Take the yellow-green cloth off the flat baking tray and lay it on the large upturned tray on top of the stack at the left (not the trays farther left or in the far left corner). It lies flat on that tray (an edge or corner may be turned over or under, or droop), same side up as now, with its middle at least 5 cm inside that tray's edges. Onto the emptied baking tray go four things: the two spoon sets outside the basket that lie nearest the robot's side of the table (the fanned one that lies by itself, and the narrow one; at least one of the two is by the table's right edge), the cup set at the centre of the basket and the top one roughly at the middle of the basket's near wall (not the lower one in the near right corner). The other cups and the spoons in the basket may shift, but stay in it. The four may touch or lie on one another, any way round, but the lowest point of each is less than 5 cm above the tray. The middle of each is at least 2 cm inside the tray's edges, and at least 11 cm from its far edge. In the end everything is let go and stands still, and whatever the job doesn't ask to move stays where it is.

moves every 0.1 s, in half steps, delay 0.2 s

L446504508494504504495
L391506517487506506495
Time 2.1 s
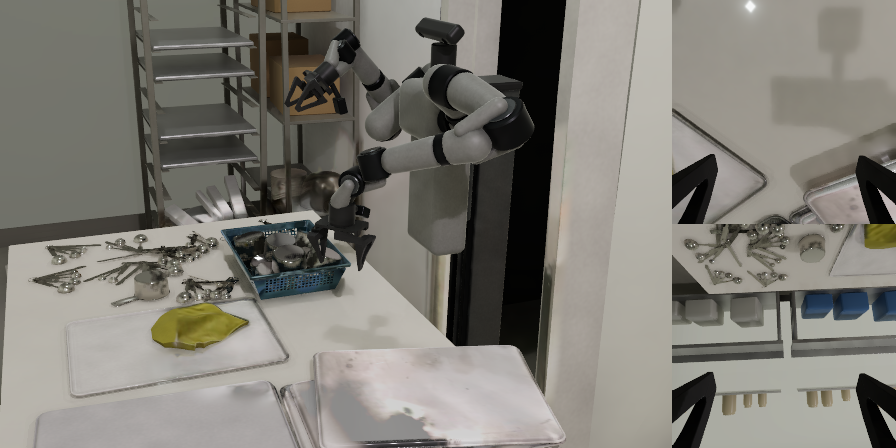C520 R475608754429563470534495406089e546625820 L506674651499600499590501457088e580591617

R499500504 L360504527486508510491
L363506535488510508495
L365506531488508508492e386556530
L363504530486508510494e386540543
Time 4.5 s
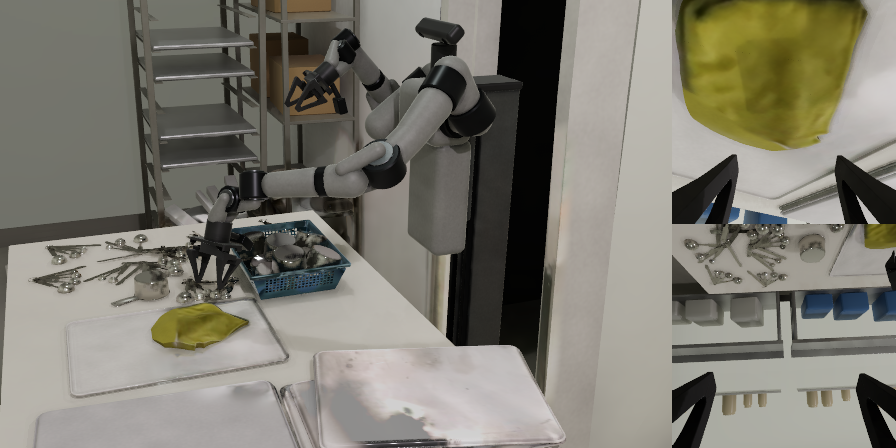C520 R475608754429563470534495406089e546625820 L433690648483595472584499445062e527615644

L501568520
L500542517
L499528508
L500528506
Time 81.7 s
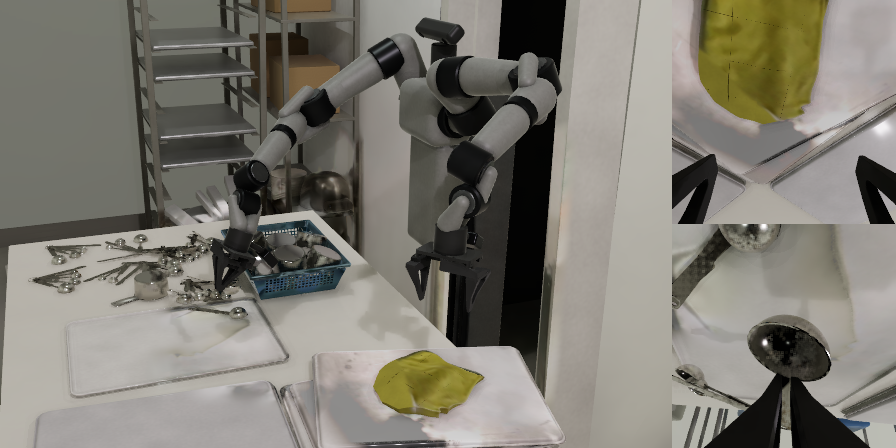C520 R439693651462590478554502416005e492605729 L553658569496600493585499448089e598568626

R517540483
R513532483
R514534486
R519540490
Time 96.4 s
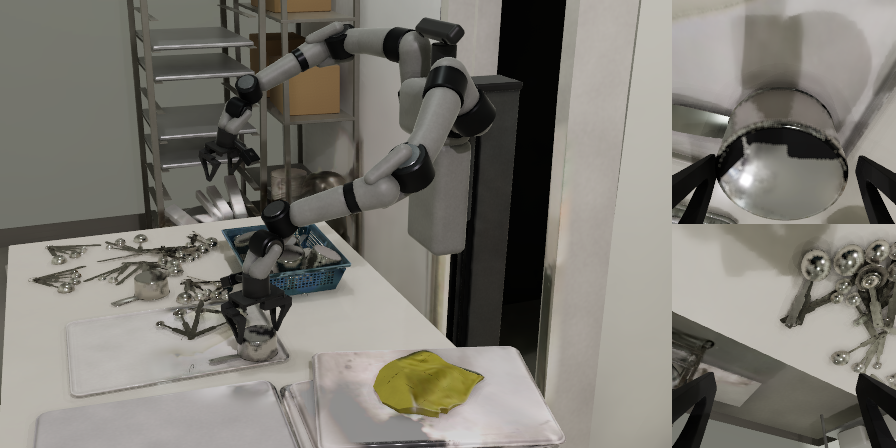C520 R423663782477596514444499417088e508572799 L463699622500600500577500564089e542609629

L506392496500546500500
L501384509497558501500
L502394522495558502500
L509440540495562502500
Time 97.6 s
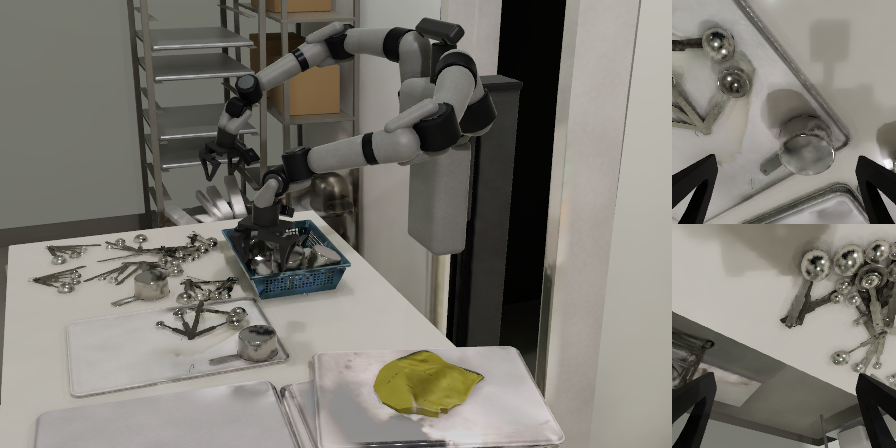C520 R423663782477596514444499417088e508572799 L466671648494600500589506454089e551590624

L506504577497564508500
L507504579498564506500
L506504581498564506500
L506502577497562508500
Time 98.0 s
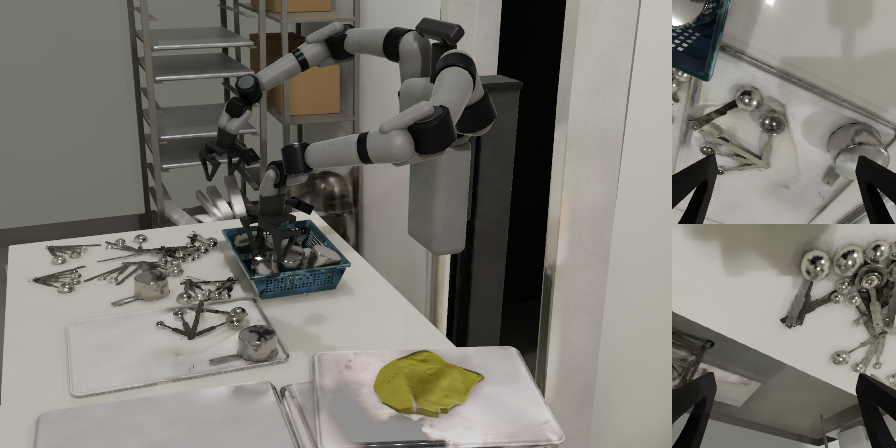C520 R423663782477596514444499417088e508572799 L467671665489599503555508417089e548592626

L505500574497560508500
L504500576498562506500
L504500581498566506500
L501498577497564508500
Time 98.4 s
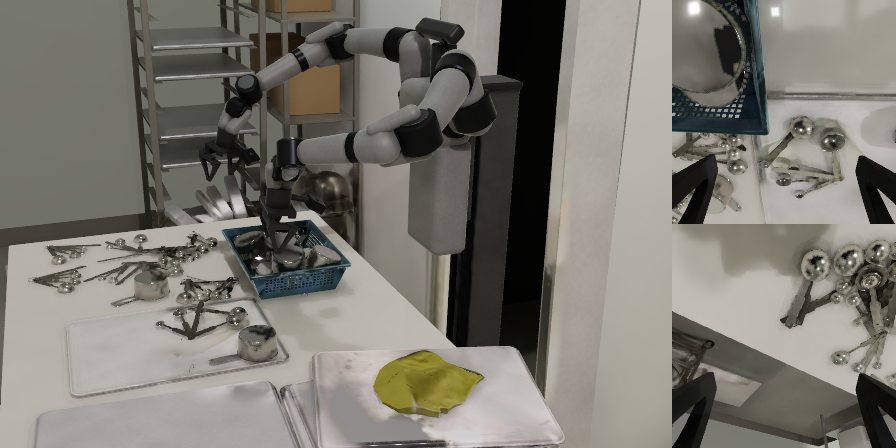C520 R423663782477596514444499417088e508572799 L469671679488599507518509402089e542594629

L504500576497560508500
L505504579498562506500
L504504581498564506500
L504502581498562506500
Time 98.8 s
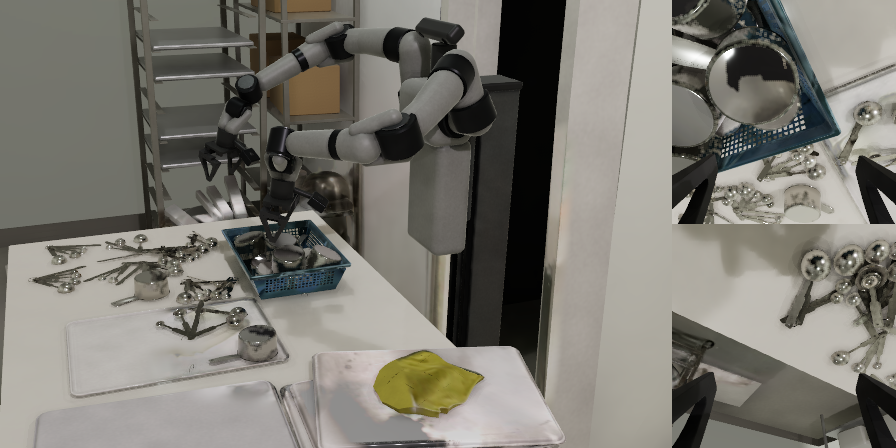C520 R423663782477596514444499417088e508572799 L470670694487599510473506404089e533599636

L508502582500562506500
L507504579500560504500
L511506581499560504500
L511504557501536503500e482528538
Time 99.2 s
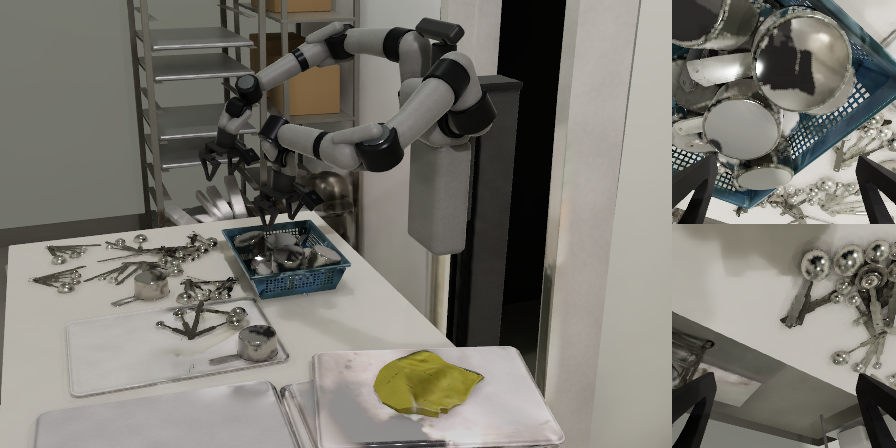C520 R423663782477596514444499417088e508572799 L470670708488598513434502425089e525607645

L509500527502512501500
L498502495
L495502492
L496502494
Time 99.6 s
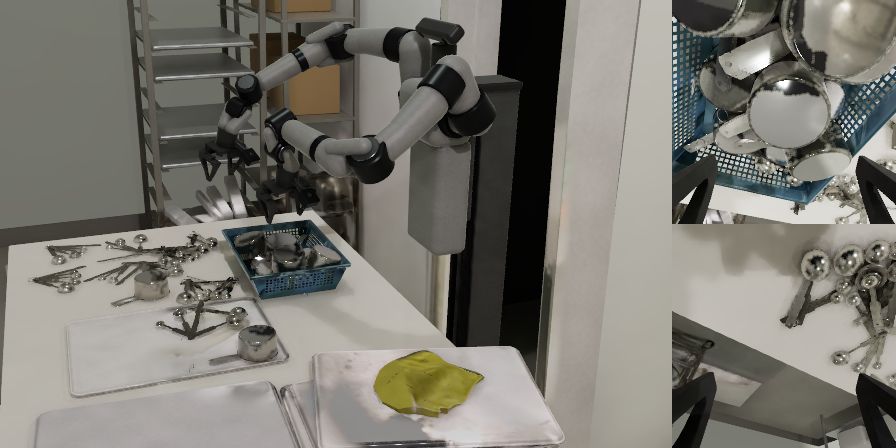C520 R423663782477596514444499417088e508572799 L472671716490598517422503437089e522613651

L496502494
L496500494
hold
hold
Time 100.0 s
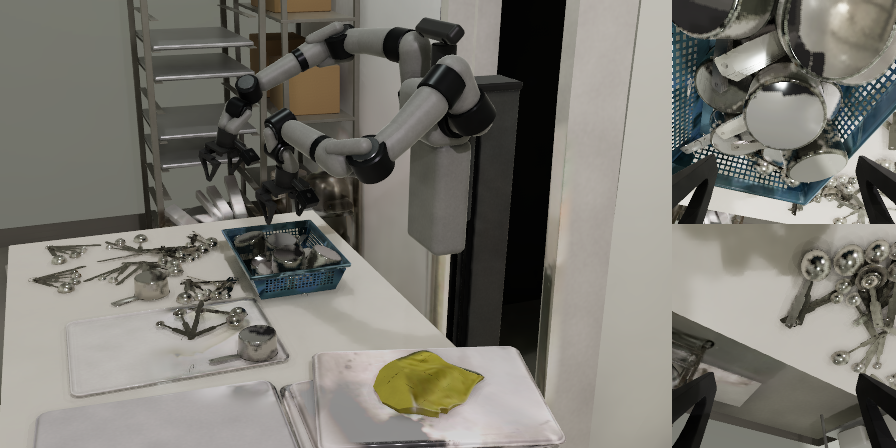C520 R423663782477596514444499417088e508572799 L471671716490598516423502437089e522614651

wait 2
L496542511497500497500
L494584521494500493500
L506590530498502493500e488508532
L509562529503504497500e491484518
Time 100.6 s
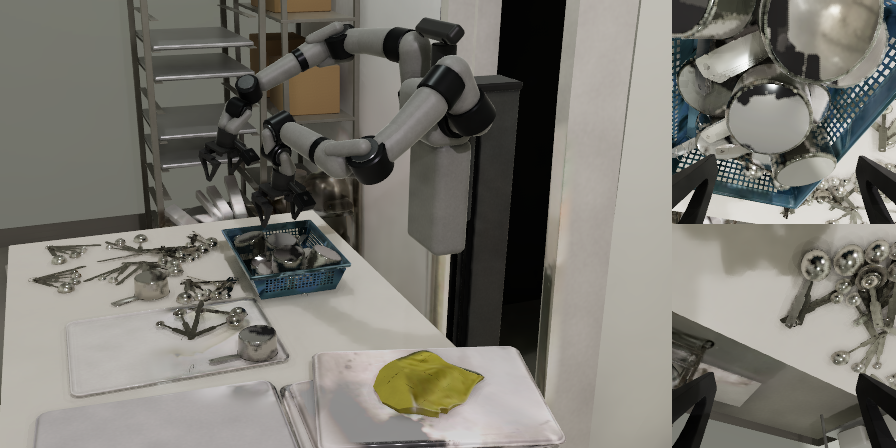C520 R423663782477596514444499417088e508572799 L469678715490599512424500435089e522614653

L492540510
L490542511
L503532510501500498460e493492514
L505512508501500498460e495488507
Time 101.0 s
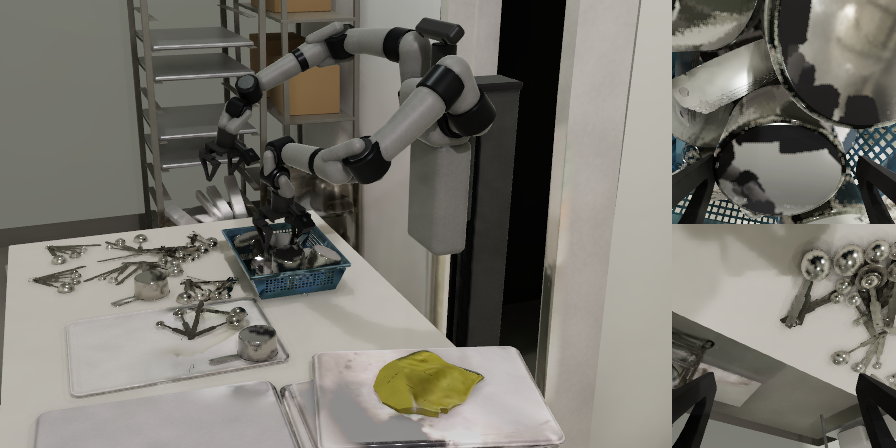C520 R423663782477596514444499417088e508572799 L469690718491599513423501436089e520615657

L503500503501500498460
L505500504501500498460
L503500503500500500460
L503500503
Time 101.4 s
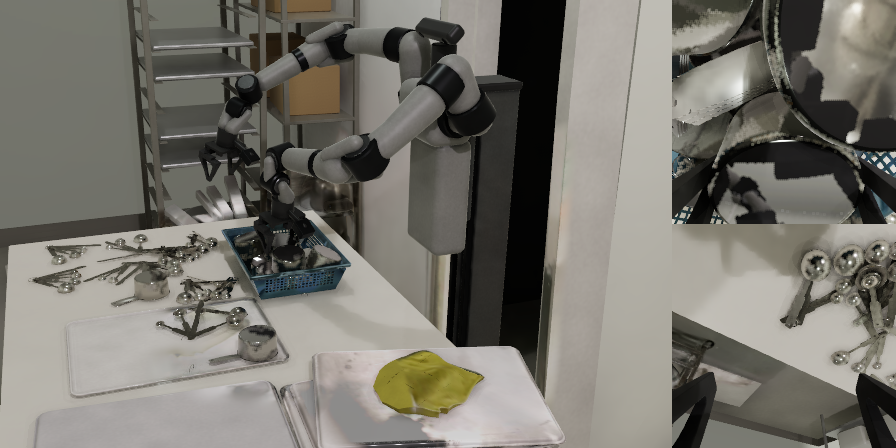C520 R423663782477596514444499417088e508572799 L469692719492599513423502436081e520614658

L505500504
L503500503
hold
hold
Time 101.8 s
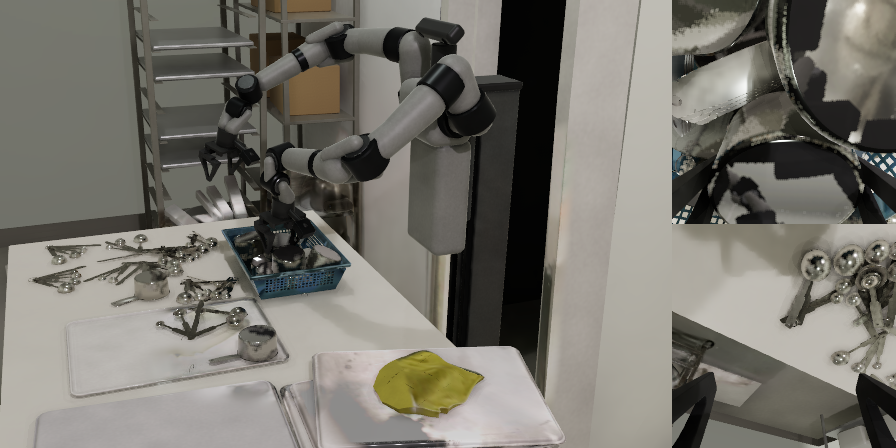C520 R423663782477596514444499417088e508572799 L469692719492599514423503436081e520614658

hold
L501464496
L502426494
L496386494497480497490e490412492
L490374488490458492490e488356508
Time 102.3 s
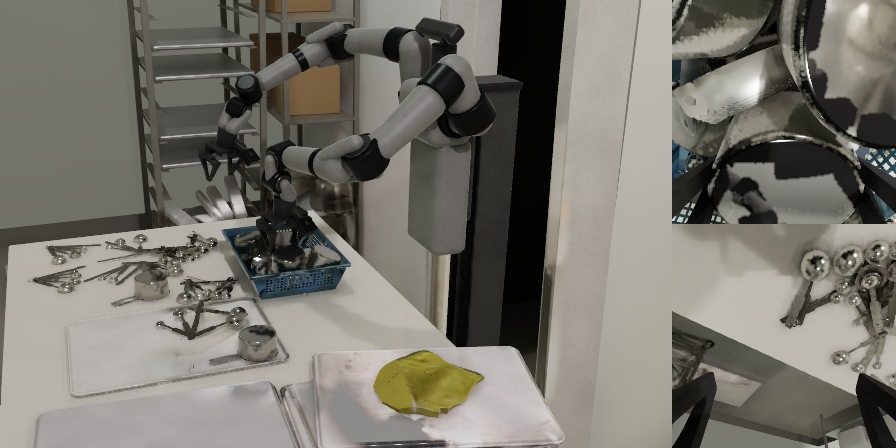C520 R423663782477596514444499417088e508572799 L471686720494599514423504436081e520609657

L481398465490446492490e502356507
L469424446491440497490e515382499
L468468426492440497490
L468494420496442500490
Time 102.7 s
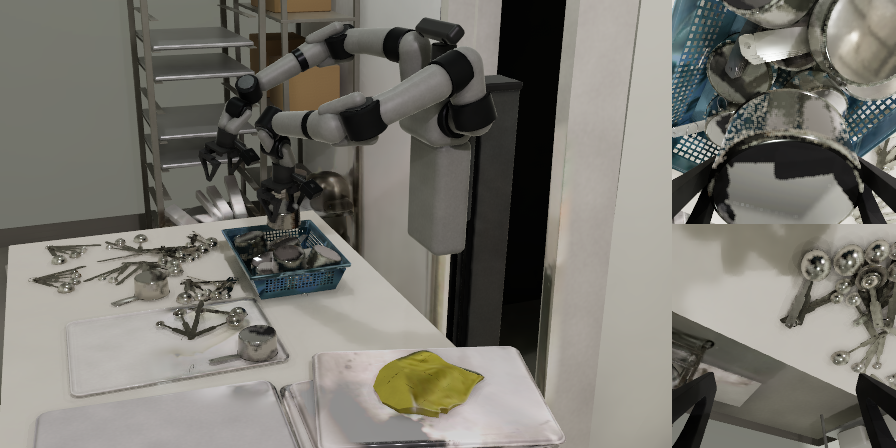C520 R423663782477596514444499417088e508572799 L470667717497600509448506415081e520591656

L470504419498442499490
L469504416498442499490
L469504416498442499490
L471506417498444499490
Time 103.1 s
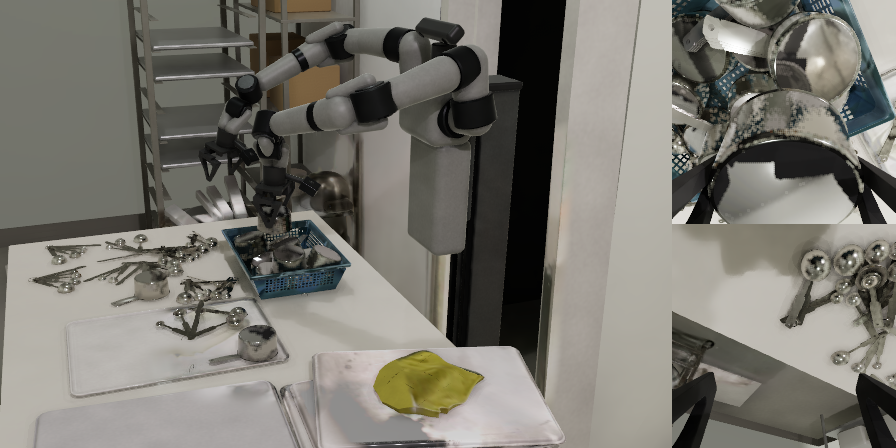C520 R423663782477596514444499417088e508572799 L465668701496600506487506401081e524583651

L471508417499442497490
L471508417501440498490
L473508417500442500490
L475510418499444497490
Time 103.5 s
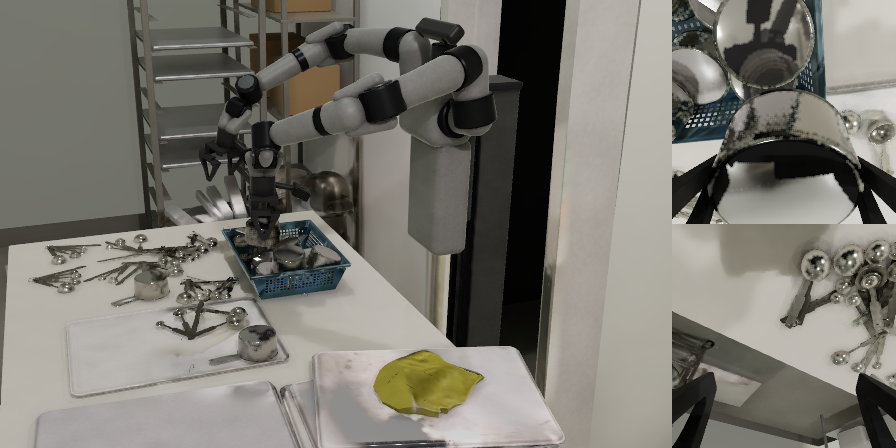C520 R423663782477596514444499417088e508572799 L458670684495600504533505406081e529583645

L477512419499442497490e516518474
L477514419501440498490e514520473
L477514419503442497490
L477512423501444496490
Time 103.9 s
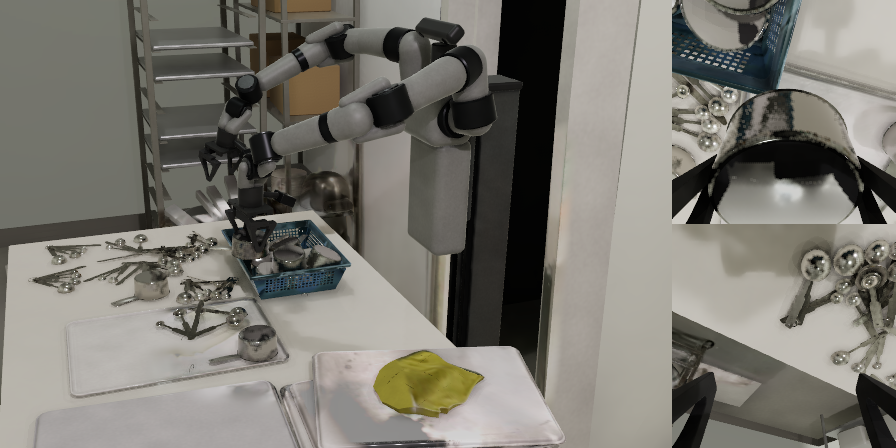C520 R423663782477596514444499417088e508572799 L454673667496600501568503427081e531585642

L473508424501442498490
L473510422501442498490
L476510421501442498490
L477512425501444498490
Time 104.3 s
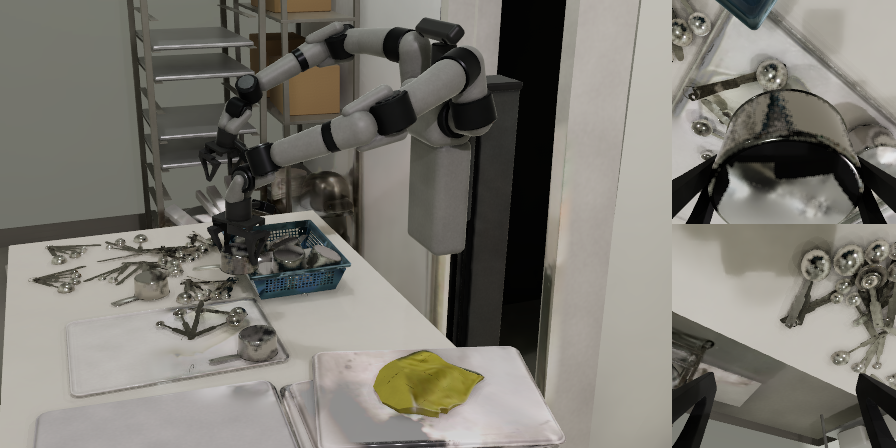C520 R423663782477596514444499417088e508572799 L448675651498600500592502461081e531588640

L476514438501446498490
L478516445501446498490
L481526453503448499490
L482532455503450499490
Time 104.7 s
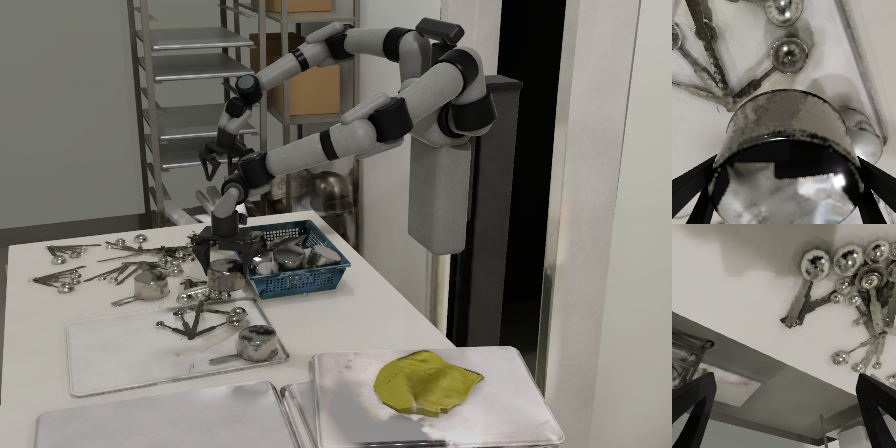C520 R423663782477596514444499417088e508572799 L445677638499600499600501496081e529592642

L487562465501472498490
L489586477500494500490
L495606496e470572536
L497608508e474574535
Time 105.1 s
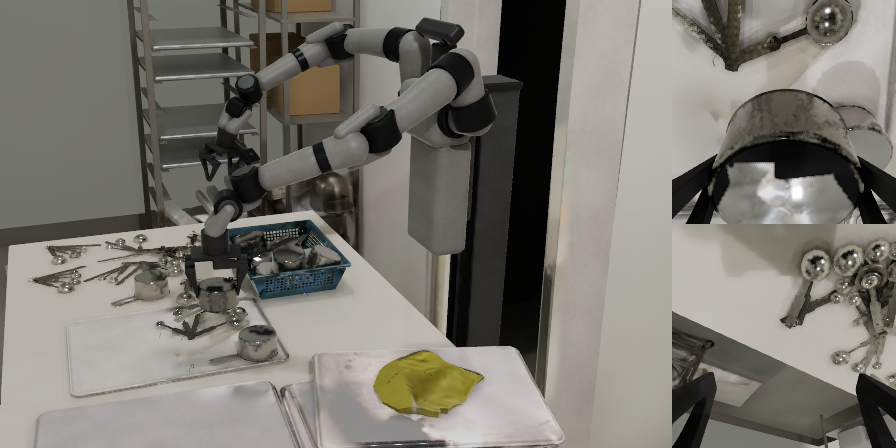C520 R423663782477596514444499417088e508572799 L442690628501600499598499519081e523601647

L500584511
L503560514
L496526505
L497508503
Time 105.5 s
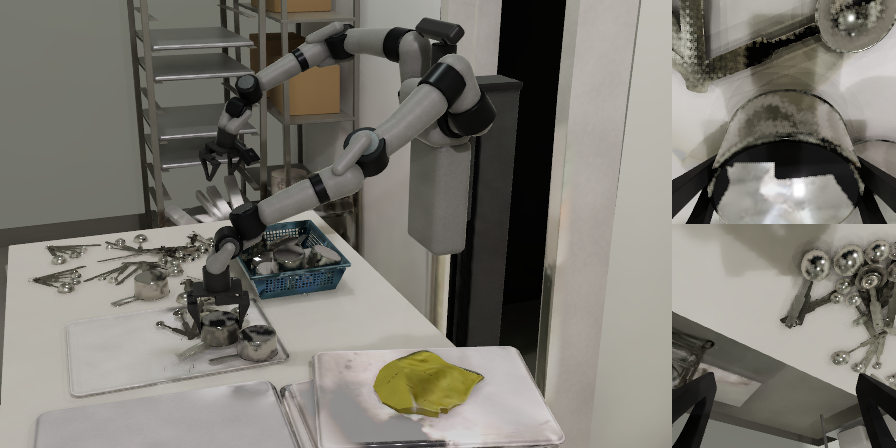C520 R423663782477596514444499417088e508572799 L443704629501600500598499519081e520610651

L499502504
L497500503
L497500503
hold
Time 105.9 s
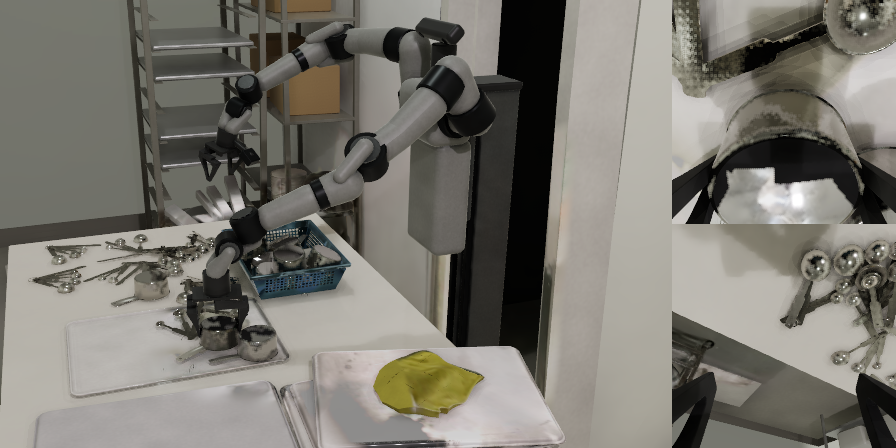C520 R423663782477596514444499417088e508572799 L442705629501600500598500518081e520612651

hold
hold
L499502502500500500514
L499500502500500500510
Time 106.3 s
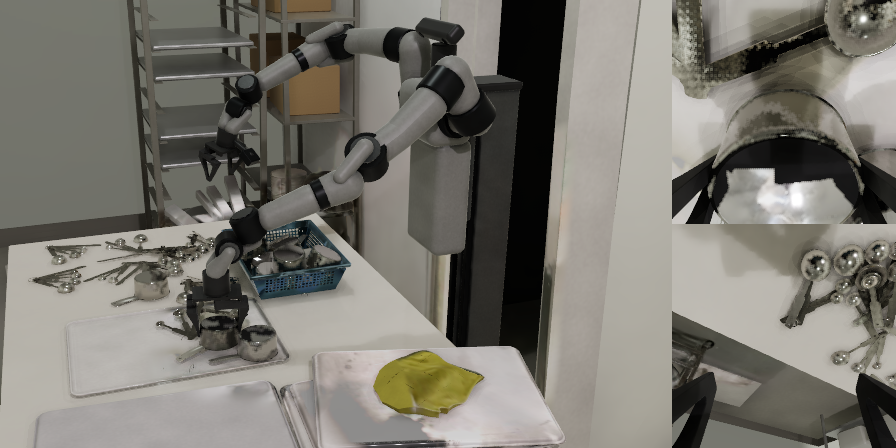C520 R423663782477596514444499417088e508572799 L442705629500600500598500518081e520613651

L500502500500500500508
L501500498
L501500498
hold
